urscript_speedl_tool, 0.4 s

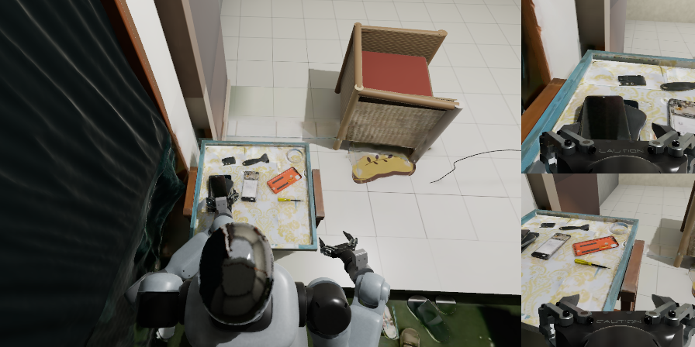R 281 1162 381, -22 58 78, 97 2 25, 101. L -175 1274 630, -13 55 83, 99 0 16, 100. Camera 1332, 0 87 49, 100 0 0

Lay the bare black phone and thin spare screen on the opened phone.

speedl(in_tool([0.000, 0.000, 0.000, 0.00, 0.00, 0.00]), a=5) # right
rq_move(0) # right
speedl(in_tool([-0.002, -0.030, -0.004, 0.05, -0.01, -0.03]), a=5) # left
rq_move(0) # left
